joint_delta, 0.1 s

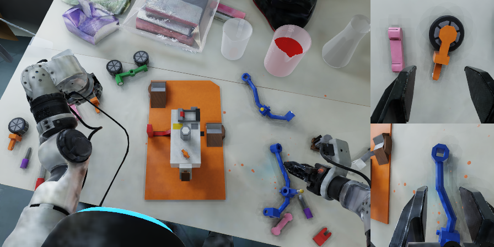R joints -20 -81 26 18 86 46 41, 271 -271 45, 48 53 -70, 14 -83 -54, 30. L joints -71 21 55 45 -42 84 73, 368 250 57, 20 14 -97, 65 -76 3, 47. Camera 83 -44 682, 37 6 -93, 16 -99 0

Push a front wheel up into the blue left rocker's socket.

R498498498502501502506501 L481473502497515469531501
